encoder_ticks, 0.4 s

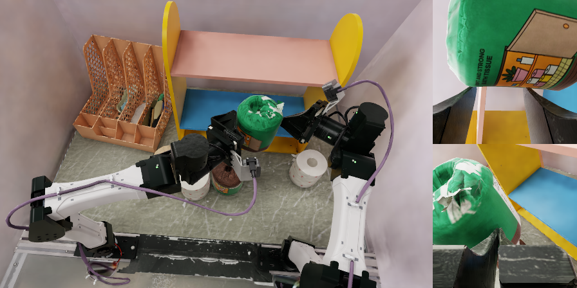R joints -13 65 72 -18 -68 14, 293 -211 388, 57 82 -6, 74 -54 -39, 0. L joints -70 85 81 0 -25 77, 266 -84 394, 73 -68 -8, -19 -9 -98, 55. Camera -127 -50 933, 52 1 -85, 7 -100 2
1895,2791,2871,1847,1271,2205,0,1256,3016,2970,2043,1761,2923,55

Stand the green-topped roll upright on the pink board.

2150,2895,3098,1923,1529,2382,0,1277,3051,3214,1730,1633,2871,55
